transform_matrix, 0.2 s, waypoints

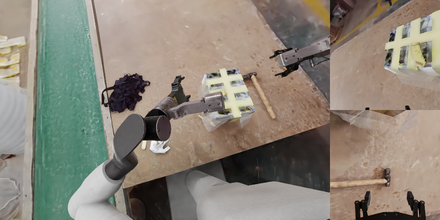R 482 -345 274, 32 16 -93, 93 14 34, 71. L 429 69 311, 64 -53 -56, -74 -21 -64, 69. Camera 186 164 778, 34 -1 -94, -17 -98 -5
right matrix: -0.181 0.931 0.318 0.482 0.978 0.137 0.157 -0.345 0.103 0.340 -0.935 0.274; gripper: 0.071
left matrix: -0.223 -0.735 0.640 0.429 -0.824 -0.209 -0.527 0.069 0.522 -0.645 -0.559 0.311; gripper: 0.069

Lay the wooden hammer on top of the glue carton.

right matrix: -0.286 0.865 0.412 0.511 0.957 0.278 0.083 -0.369 -0.043 0.418 -0.907 0.260
left matrix: -0.221 -0.735 0.641 0.429 -0.824 -0.211 -0.526 0.069 0.521 -0.645 -0.559 0.311; gripper: 0.071
